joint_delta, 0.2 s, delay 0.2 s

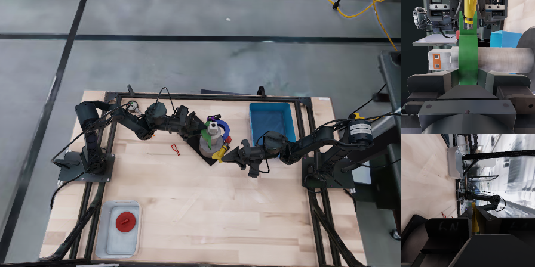R joints -7 93 20 70 -20 -90, 1 -61 168, -20 98 -6, 2 7 100, 6. L joints 30 109 36 73 36 -91, 121 18 170, -12 -99 1, -1 0 -100, 24. Camera -297 23 1031, 42 1 -91, 3 -100 1

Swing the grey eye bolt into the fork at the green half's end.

R547559525562588495494 L500500500500500500476
